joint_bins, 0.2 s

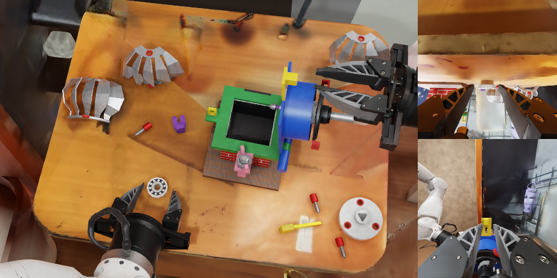R joints -39 -41 2 -56 85 -40 69, 454 -143 247, 23 97 3, 97 -23 0, 23. L joints 42 -58 37 -85 104 38 -53, 386 96 20, 84 -18 -51, 20 98 0, 50. Camera 95 19 924, 39 -1 -92, -2 -100 0

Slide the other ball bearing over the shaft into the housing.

128 128 128 128 128 128 128 69 130 128 125 130 128 127 130 156
